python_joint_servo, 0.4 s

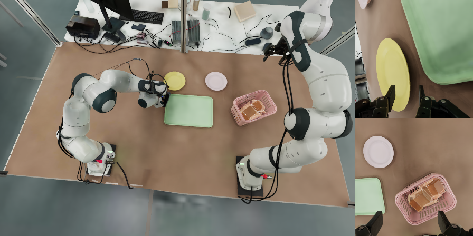R joints -5 3 5 -85 3 83 3, 546 -510 460, -10 6 -99, -6 -100 -5, 88. L joints -34 33 -4 -114 154 159 -70, 545 115 44, 68 -35 -64, -57 28 -77, 40. Camera -146 -16 1266, 35 2 -94, 8 -100 1
right.servo_j([-0.084, 0.056, 0.084, -1.480, 0.058, 1.450, 0.057])
right.gripper.move(0.088)
left.servo_j([-0.592, 0.580, -0.065, -1.991, 2.689, 2.783, -1.215])
left.gripper.move(0.040)

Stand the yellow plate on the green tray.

left.servo_j([-0.585, 0.670, -0.061, -1.867, 2.660, 2.823, -1.161])
